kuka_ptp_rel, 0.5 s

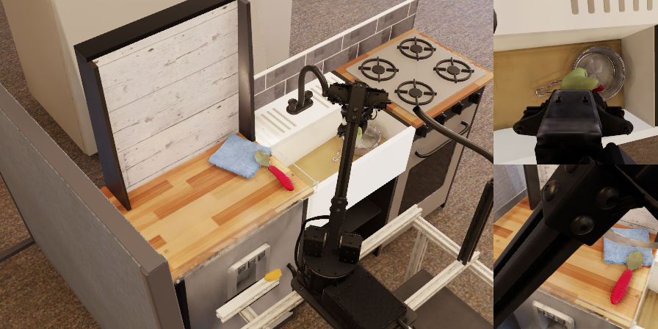R joints -52 41 -5 1 38 -47, 278 -350 130, 19 -19 -96, -10 -98 18, 23. Camera -443 537 1134, 56 -44 -71, -62 -79 0

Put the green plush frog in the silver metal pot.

PTP_REL {A1 -1.88, A2 10.47, A3 -15.08, A4 -1.03, A5 4.32, A6 2.28}
GRIP(0.0)
